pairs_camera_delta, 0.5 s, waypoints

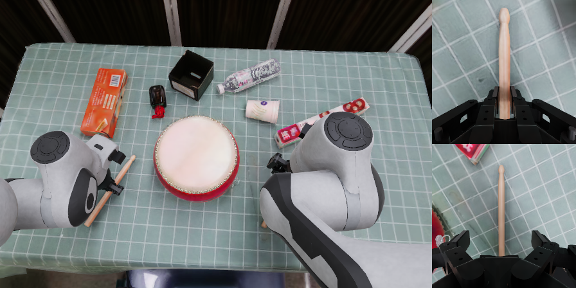R 191 93 733, 0 35 94, 87 46 -17, 85. L -301 120 836, 0 35 94, 88 45 -17, 15. Camera 859, 1 -35 -94

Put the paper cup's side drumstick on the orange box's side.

R: position x=+0 y=+0 z=+0 rotation rx=-0.1 ry=+0.0 rz=+0.0 grip=+1 | L: position x=-3 y=-7 z=+9 rotation rx=-0.3 ry=+0.6 rz=+0.9 grip=-15
